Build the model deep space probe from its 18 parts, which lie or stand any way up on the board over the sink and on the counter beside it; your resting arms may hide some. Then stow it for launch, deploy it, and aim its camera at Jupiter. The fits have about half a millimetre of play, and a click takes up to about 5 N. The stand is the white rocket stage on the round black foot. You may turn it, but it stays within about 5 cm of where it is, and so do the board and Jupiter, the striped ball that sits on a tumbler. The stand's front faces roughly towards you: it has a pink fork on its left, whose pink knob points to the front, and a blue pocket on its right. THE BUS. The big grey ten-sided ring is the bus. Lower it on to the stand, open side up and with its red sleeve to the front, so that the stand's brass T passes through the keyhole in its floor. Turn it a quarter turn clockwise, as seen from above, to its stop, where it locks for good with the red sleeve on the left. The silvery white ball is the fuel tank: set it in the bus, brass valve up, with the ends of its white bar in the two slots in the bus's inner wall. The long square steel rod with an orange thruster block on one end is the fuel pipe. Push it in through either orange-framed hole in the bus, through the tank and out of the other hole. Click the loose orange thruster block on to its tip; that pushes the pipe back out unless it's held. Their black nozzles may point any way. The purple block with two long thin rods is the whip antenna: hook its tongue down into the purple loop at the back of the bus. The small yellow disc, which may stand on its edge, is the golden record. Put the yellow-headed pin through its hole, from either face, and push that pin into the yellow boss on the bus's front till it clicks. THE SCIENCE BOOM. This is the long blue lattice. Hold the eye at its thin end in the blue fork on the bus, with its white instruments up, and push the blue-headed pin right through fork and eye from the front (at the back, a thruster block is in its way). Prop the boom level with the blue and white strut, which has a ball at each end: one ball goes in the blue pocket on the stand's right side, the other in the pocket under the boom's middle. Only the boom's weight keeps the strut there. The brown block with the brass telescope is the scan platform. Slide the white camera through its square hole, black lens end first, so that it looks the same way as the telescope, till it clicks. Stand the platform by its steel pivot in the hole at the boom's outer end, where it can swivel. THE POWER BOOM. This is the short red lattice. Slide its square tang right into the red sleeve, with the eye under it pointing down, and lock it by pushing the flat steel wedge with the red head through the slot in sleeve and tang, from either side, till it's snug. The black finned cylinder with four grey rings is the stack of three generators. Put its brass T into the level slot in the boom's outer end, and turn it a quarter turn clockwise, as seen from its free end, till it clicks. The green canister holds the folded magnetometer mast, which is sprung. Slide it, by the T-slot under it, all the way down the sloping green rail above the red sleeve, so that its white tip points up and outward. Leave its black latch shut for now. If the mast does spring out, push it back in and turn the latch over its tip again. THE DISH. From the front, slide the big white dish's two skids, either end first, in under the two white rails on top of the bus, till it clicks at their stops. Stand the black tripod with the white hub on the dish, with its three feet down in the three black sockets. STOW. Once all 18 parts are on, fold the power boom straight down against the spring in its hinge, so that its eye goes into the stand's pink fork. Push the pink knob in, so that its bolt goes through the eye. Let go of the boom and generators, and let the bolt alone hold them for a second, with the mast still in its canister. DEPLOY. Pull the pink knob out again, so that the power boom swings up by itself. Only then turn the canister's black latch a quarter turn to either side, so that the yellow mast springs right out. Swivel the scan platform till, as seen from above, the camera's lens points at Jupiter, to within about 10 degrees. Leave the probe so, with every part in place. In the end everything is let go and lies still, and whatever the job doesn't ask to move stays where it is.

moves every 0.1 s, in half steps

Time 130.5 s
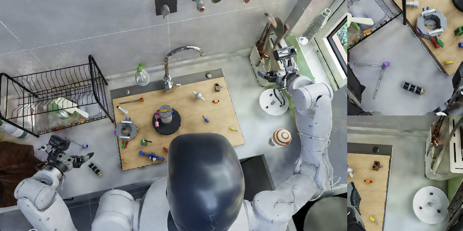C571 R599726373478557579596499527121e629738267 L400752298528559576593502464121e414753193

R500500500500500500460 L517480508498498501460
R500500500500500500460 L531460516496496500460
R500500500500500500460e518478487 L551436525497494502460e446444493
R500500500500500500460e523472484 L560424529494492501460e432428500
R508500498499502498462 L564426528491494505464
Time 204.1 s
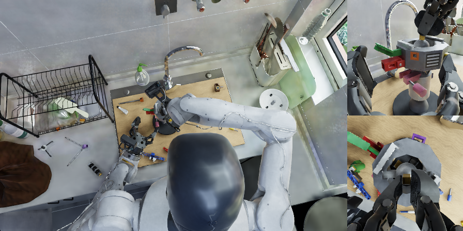C571 R488756342467586538576500565011e584702302 L471760327545465583588500452088e406757208

R501510497
R501510497
R501510497
R501510497
R501510497
R501510497
R501510497
R501510497
R501510497
R501510497
R501510497
R501510497
R501506497496500498490
R500502500493502497490
R500502500491502496490
R500504500489502497490
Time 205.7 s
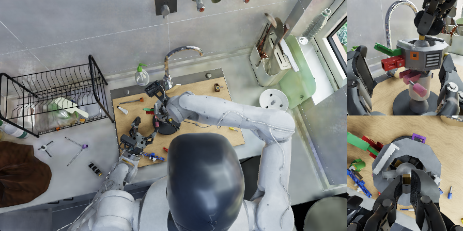C571 R488756342469588535576501565011e582701302 L471760327545465583588500452088e406757208

R500508500493500500490
R501510497496500500490
R501510497
R502510499
R502508499
R502508499
R502508499
R502508499
R502508499
R502508499
R502508499
R502508499
R502508499
R502508499
R502508499
R502506499
R501502497502502499490
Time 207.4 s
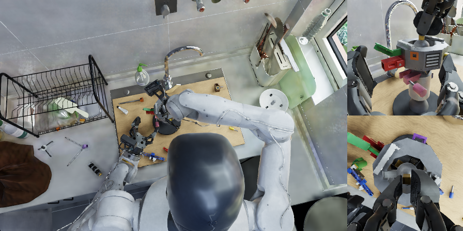C571 R488756342469589533576503564011e582701302 L471760327545465583588500452088e406757208

R501502497502502496490
R501504497501502494490
R499506498501502494490
R499508498
R499508498
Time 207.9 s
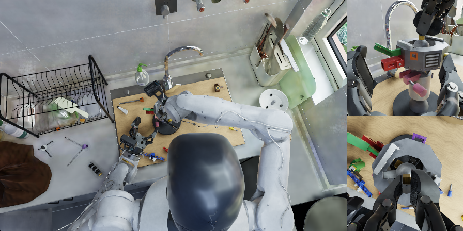C571 R488756342471589535577500563011e581700302 L471760327545465583588500452088e406757208

R501508497
R501508497
R499508498
R499508498
R501508497
R501508497
R499508498
R499508498
R501508497
R501508497
R501508497
R501508497
R501504497498502501490
R502500499500504504490
R502504499500502507490
R502508499498500508490
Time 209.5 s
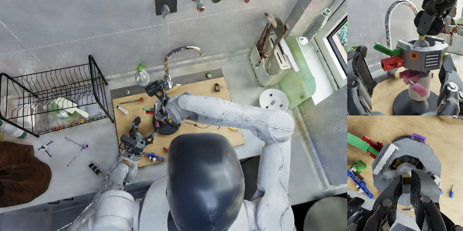C571 R488756342469588536578502562011e582701302 L471760327545465583588500452088e406757208

R502508499
R502508499
R502508499
R502508499
R502508499
R502508499
R502508499
R502508499
R502508499
R502508499
R502508499
R502508499
R502508499
R502504499498502497490
R500500500499504494490
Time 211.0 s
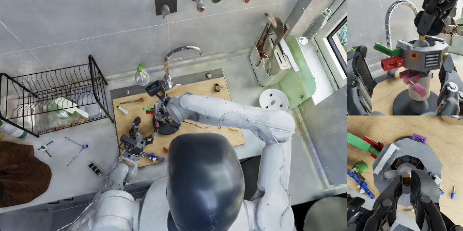C571 R488756342468588536578503562011e583702302 L471760327545465583588500452088e406757208

R500504500500508496490
R502508499499508498490
R502506499
R500506500
R500506500
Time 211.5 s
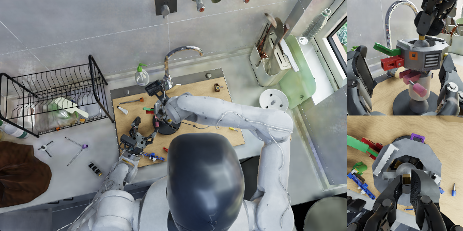C571 R488756342471588537581502559011e581701302 L471760327545465583588500452088e406757208

R502506499
R502506499
R502506499
R502506499
R502506499
R500506500
R500506500
R502506499
R502506499
R500506500
R500506500500500500514
R502506499500500500509
R502504499499500498506
R498496501
R497496502
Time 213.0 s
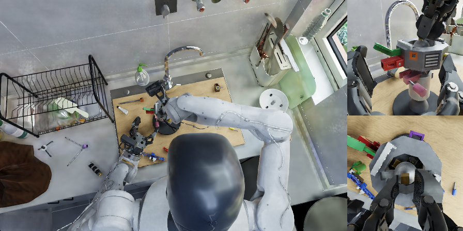C571 R488758342472589537581501559019e581702302 L471760327545465583588500452088e406757208

R496496500
R497496499
R498496501
R498496501
R498496501
R498496501
R498496501
R497496499
R497496499
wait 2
R503482493
R507468489
R512454485
R516450483
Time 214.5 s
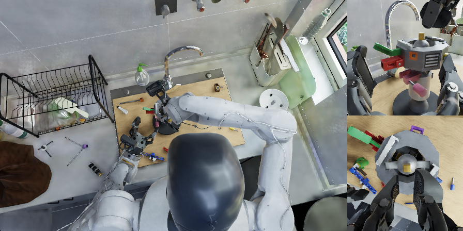C571 R490751339472589536581501559019e583698301 L471760327545465583588500452088e406757208

R510466489
R503488498
hold
hold
R520508513499500503521
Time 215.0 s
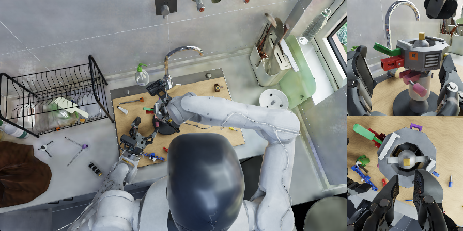C571 R491748338471589537581502559023e585697301 L471760327545465583588500452088e406757208

R539516525499500506521
R566526542498500508513
R580532549496498509500
R590536558495500510500
R593536560496500512500
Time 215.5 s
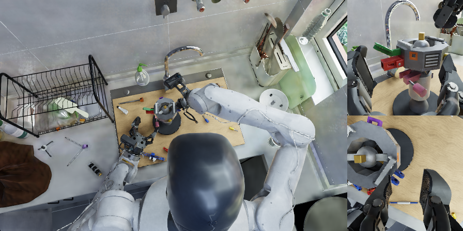C571 R507755349463587533578509562039e600704297 L471760327545465583588500452088e406757208

R594538562496502512500
R596542561495502510500
R591550557496502509500
R589554556496502509500
R586564552496500509500
